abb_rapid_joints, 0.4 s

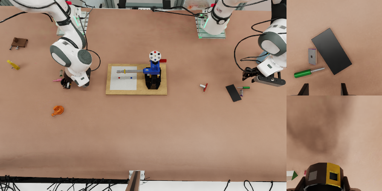R joints 12 24 12 -129 -51 123 -28, 463 -458 57, 3 -62 -79, 100 2 2, 54. L joints 108 -33 -97 -139 -46 132 57, 463 623 133, 0 -1 -100, -25 -97 1, 50. Camera 840 27 936, -32 0 -95, -1 100 0
T_ROB_R: MoveAbsJ [12.0,24.0,11.7,-128.9,-51.1,123.3,-27.8], vmax, fine, tool0;
T_ROB_R: g_MoveTo 53.6;
T_ROB_L: MoveAbsJ [107.5,-32.7,-96.7,-138.8,-45.7,131.7,57.4], vmax, fine, tool0;
T_ROB_L: g_MoveTo 49.8;

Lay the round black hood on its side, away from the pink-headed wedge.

T_ROB_R: MoveAbsJ [1.0,15.4,14.8,-136.2,-36.2,138.3,-51.7], vmax, fine, tool0;
T_ROB_R: g_MoveTo 14.0;
T_ROB_L: g_MoveTo 49.7;
